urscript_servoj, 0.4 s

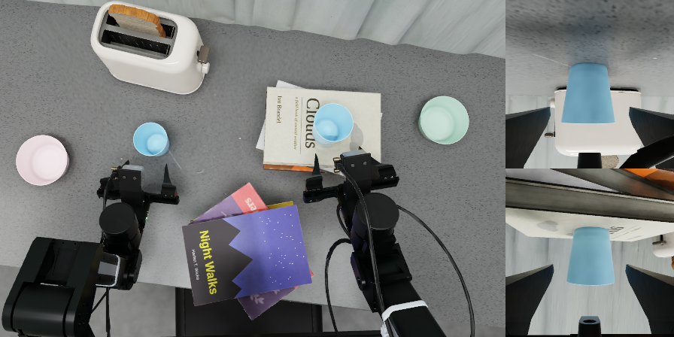R joints 9 88 33 27 1 0, 408 -189 200, 85 13 -52, -16 99 0, 84. L joints -6 127 28 72 0 0, 403 209 69, 87 -10 -49, 11 99 -1, 84. Camera 310 -9 961, 10 -2 -99, -1 -100 2
servoj([0.1625, 1.5425, 0.5831, 0.4628, 0.0099, -0.0057]) # right
rq_move(0) # right
servoj([-0.1119, 2.2150, 0.4806, 1.2618, -0.0013, -0.0041]) # left
rq_move(0) # left

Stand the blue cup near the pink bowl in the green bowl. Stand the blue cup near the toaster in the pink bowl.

servoj([0.1605, 1.7587, 0.7889, 0.4755, 0.0095, -0.0062]) # right
servoj([-0.1119, 2.2878, 0.7168, 1.0826, -0.0025, -0.0051]) # left
